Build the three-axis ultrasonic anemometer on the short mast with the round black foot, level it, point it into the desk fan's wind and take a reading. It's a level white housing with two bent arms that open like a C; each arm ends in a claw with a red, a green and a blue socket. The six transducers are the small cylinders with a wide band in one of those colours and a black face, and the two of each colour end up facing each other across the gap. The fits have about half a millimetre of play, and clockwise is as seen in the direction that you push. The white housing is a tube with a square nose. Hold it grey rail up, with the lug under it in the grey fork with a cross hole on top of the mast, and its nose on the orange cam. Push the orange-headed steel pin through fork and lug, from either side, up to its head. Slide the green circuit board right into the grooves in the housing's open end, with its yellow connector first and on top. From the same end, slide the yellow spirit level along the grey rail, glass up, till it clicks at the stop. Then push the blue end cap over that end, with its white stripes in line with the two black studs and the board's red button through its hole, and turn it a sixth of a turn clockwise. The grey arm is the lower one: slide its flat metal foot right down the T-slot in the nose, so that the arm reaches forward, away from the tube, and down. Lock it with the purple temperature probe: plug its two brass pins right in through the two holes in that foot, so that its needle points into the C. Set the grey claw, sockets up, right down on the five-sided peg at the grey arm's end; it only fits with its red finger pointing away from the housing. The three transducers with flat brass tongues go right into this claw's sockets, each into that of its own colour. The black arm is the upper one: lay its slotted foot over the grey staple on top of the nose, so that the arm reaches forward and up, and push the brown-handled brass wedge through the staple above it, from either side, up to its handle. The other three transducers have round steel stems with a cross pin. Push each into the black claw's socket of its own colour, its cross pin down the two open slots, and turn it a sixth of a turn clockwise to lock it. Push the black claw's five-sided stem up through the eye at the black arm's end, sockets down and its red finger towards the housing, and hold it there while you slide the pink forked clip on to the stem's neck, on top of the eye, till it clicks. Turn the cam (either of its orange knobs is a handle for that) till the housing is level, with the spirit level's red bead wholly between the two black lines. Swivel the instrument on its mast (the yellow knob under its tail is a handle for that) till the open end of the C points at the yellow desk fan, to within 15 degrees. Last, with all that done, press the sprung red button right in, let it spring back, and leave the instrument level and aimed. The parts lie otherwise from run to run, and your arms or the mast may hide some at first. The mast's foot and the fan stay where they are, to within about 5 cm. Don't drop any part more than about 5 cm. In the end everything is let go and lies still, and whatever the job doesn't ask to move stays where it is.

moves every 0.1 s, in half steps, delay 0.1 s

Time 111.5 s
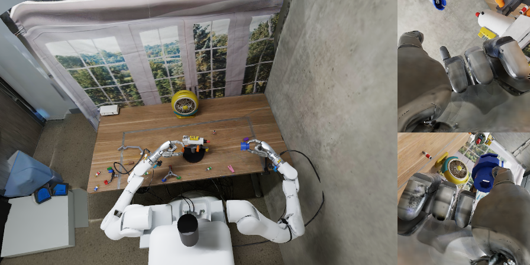C557 R575787411401514509489490401035e605768290 L474778402598509480521493598034e388785299

R456492525508500504490
R448500531
R432506534
R451502523
